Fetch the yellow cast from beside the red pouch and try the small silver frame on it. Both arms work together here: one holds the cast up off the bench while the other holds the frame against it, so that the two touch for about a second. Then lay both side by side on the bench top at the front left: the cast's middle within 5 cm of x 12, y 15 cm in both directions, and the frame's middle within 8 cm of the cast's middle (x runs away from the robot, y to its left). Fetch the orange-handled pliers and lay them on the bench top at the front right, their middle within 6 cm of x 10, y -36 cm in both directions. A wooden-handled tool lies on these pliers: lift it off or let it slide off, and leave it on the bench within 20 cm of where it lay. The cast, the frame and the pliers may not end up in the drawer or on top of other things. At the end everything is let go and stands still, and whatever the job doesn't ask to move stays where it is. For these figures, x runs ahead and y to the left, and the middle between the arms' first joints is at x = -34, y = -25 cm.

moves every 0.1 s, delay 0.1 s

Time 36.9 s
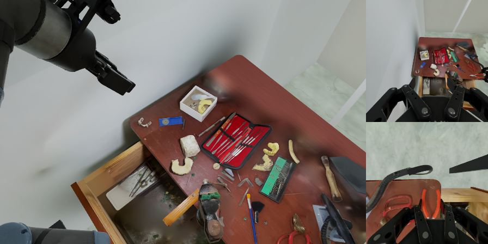C558 R564706255500600499421499439051 L467605346535588533567501426088

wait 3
R500504500
R500507500
R500510500
R500513500
R500510500
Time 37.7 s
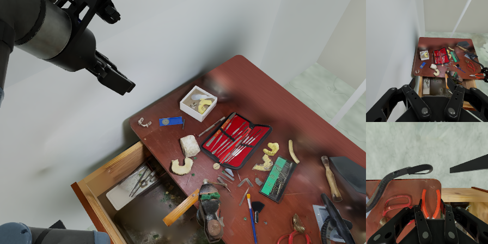C558 R564707255500600500421500439051 L467605346535588533567501426088

R500510499
R500510499
R500509499
R500508499
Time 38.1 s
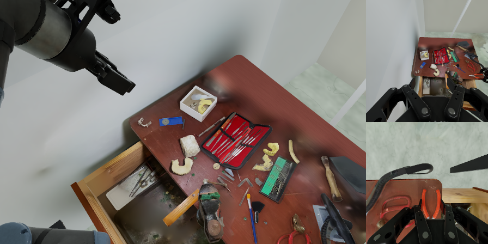C558 R564709255500600500421500439051 L467605346535588533567501426088

R500506499
R501504499
R501503499500500500514
R501502500500500500512
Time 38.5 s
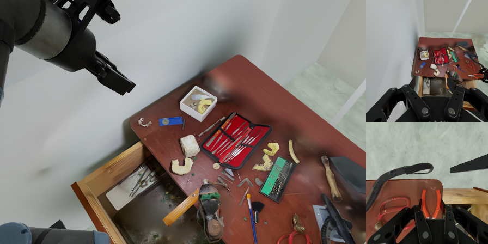C558 R564710255500600500421500439051 L467605346535588533567501426088

R500502500500500500512
R500501500500500500512
R500500500500500500512
hold
